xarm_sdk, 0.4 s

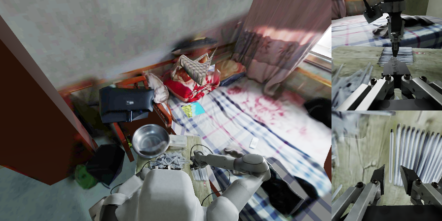R 382 -231 65, 0 1 -100, 31 -95 -1, 29. L 358 -108 129, 29 -92 -26, -95 -30 -1, 0. Camera -46 6 1327, 66 4 -75, 8 -100 2
right.set_servo_cartesian([382.4, -230.8, 64.7, -179.6, -0.1, 17.9])
right.set_gripper_position(244)
left.set_servo_cartesian([357.8, -108.0, 128.8, -178.7, -74.9, -74.0])
left.set_gripper_position(0)

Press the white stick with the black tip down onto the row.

right.set_servo_cartesian([382.9, -231.3, 79.5, -179.8, -0.1, 18.2])
right.set_gripper_position(254)
left.set_servo_cartesian([357.8, -108.2, 128.9, -178.6, -74.9, -74.0])
